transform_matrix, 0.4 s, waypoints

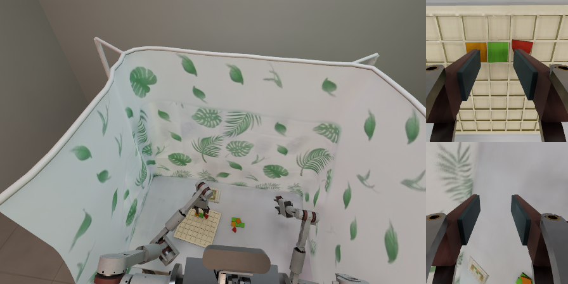R 542 -296 118, 59 6 -81, -78 -20 -59, 36. L 486 150 40, 0 0 -100, -24 -97 0, 37. Camera -118 50 1300, 69 4 -72, 7 -100 1
right matrix: 0.197 -0.784 0.588 0.542 -0.978 -0.197 0.064 -0.296 0.066 -0.588 -0.806 0.118; gripper: 0.036
left matrix: 0.970 -0.241 -0.004 0.486 -0.241 -0.970 0.004 0.150 -0.005 -0.003 -1.000 0.040; gripper: 0.037

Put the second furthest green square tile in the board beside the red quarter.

right gripper: 0.038
left matrix: 0.969 -0.247 0.004 0.487 -0.247 -0.969 -0.011 0.143 0.007 0.010 -1.000 0.060; gripper: 0.038
